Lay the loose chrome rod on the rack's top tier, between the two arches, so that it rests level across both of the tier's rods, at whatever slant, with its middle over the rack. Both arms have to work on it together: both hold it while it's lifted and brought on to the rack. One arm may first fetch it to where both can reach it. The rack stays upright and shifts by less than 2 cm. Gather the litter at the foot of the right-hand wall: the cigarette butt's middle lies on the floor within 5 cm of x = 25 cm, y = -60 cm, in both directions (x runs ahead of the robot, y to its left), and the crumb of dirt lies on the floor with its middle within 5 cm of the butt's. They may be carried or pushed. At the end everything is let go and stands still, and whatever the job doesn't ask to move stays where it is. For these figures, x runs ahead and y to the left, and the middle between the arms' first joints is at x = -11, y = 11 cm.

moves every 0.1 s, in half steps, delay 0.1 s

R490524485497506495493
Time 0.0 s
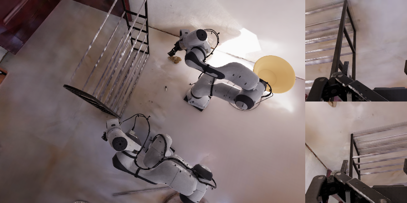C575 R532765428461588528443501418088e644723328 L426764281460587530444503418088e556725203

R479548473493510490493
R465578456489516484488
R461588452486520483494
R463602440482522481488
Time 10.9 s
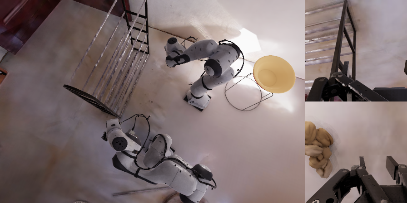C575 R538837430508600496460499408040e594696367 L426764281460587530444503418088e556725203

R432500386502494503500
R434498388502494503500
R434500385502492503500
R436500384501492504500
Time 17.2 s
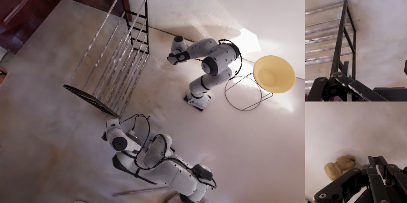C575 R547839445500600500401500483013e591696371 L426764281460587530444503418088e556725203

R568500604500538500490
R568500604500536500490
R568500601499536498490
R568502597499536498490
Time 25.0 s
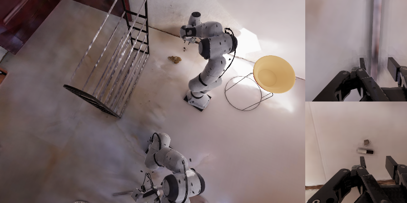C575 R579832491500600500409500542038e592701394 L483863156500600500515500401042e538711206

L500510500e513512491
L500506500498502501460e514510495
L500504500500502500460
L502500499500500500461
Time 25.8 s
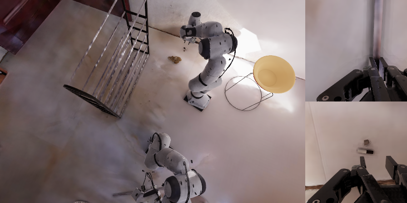C575 R579832491500600500409500542038e592701394 L483865156500600500514500401011e539712205

L498500501500500500489
L491474501
L485448503
L456440511
L423450519
L380468523
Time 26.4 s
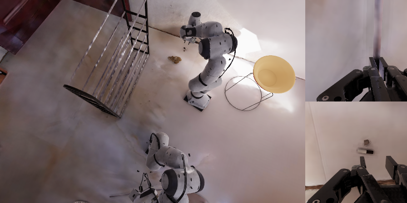C575 R579832491500600500409500542038e592701394 L476856158500600499514499401011e535707210

L368482521
L358496521502498499490e435512438
L362500519e430518434
L363504518502496499490
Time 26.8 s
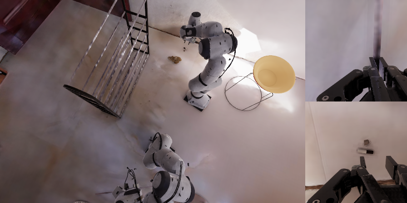C575 R579832491500600500409500542038e592701394 L448852163500600499514499401011e523708203

L363504518502494499490
L362504519500494500490
L362504519500494500490
L363504520502492499490
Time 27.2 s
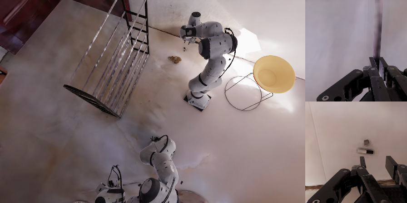C575 R579832491500600500409500542038e592701394 L418852168499600500518500402011e507714191

L363504520500492497490
L363504528500490497490
L366504535499486498490
L374504554500480500490
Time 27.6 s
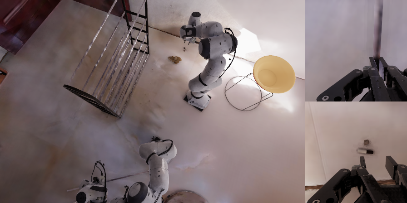C575 R579832491500600500409500542038e592701394 L389852175500600500525500403011e489723184

L386504570500476500490e413544502
L437504602500472497490e441516517
L484502621499470498490
L539498626500474500490
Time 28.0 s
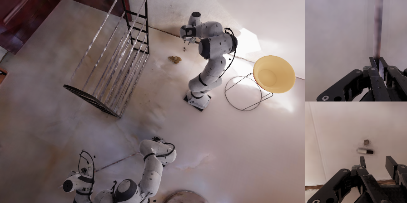C575 R579832491500600500409500542038e592701393 L370853194500600501543500410011e474729186

L567496619498478501490
R486500483 L585500611500480500490
R470500465 L588500612500482500490
R449498438 L593498608500482500490
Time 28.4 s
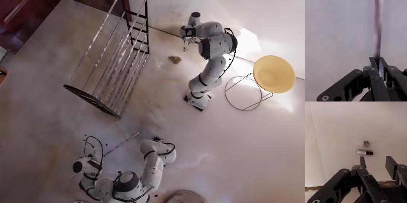C575 R577832489500600499409500542038e592700392 L383853220500600500557500418011e475718196

R442496428 L593496606498484501490
R439500423 L595498604498486501490e531454554
R437500424503502500500 L595498604500486500490e529460555
R438500422 L594498603501486502490
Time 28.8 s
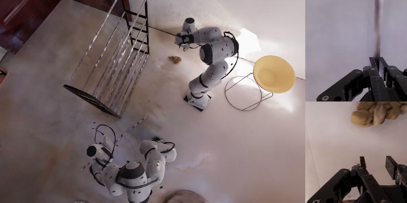C575 R564832474500600499409500542038e592698383 L403853244501600500566500425011e480708208

R438498422500502500500 L596498599500486500490
R438498422 L597498603498486501490
R437500424501502502500 L591496605500486500490
R437500420 L589498606500486500490
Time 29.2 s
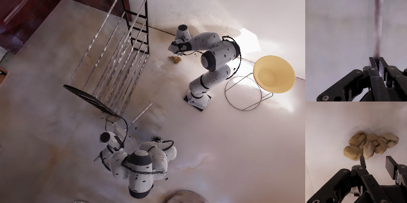C575 R551832458500600499410501543038e592696374 L423853266500600500573500432011e485702221

R438500422501504502500 L587498607500486500490
R436500423 L585500611498488501490
R436500423 L585500614498488501490
R439504420 L577500614498488501490
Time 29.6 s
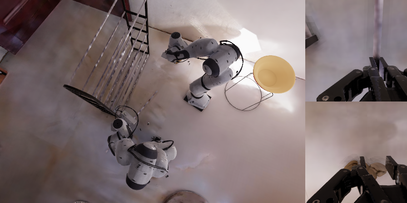C575 R537832442500600500411500545038e593696367 L442852289500600500580500439011e487699231

R438506422 L574500612500488500490
R437510424 L563500605500488500490
R440514428500502500500 L556500597500490500490e541496593
R447518435 L548500586498492501490e552500588
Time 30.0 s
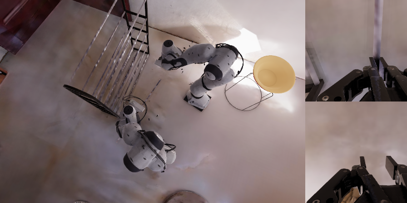C575 R524833426500600500411500545038e592696364 L457852312500600500584500447011e490698247

R450520442 L545502578500492500490
R457518452 L537500570500492500490
R462516456 L531500559
R471514466 L525500546500496500490
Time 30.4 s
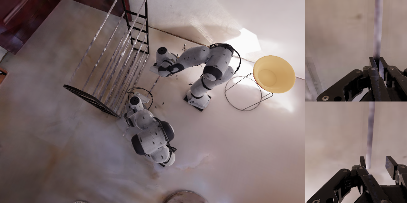C575 R514837414500600500411501545038e588696365 L467852328500600500587500451011e500699262

R476512473 L521500541
R481512479 L517500532500496500490
R482512481 L516500530
R491506491 L508498519
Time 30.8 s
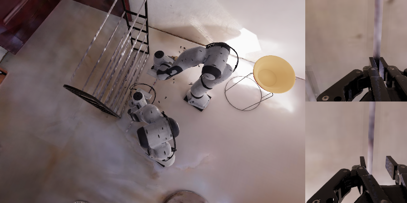C575 R509840408500600499411501546038e585696366 L471852336500600500589500453011e505700268

L502500506
hold
hold
hold
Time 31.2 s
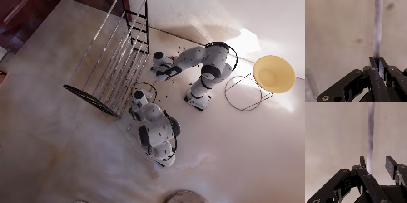C575 R508840407500600499411500546038e584696367 L472853337500600500589500454011e507700270

hold
hold
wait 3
R502520499
R502536499
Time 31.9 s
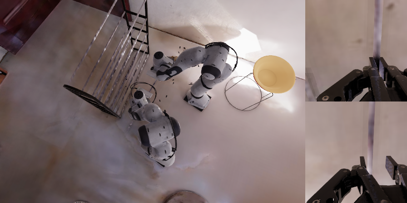C575 R508840407500600500411500545038e584697367 L472852337500600500589500454011e507700270

R499552498
R496552501
R498542501
R498534501
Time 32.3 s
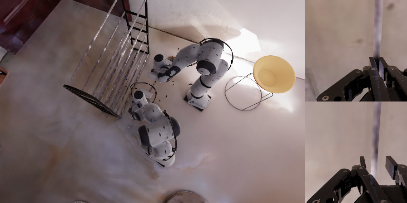C575 R509850407500600500411500545038e578698374 L472852337500600500589500454011e507700270

R497520502500502500461
R497514502500502500461
R497506502500502500464
R498504501500500500474
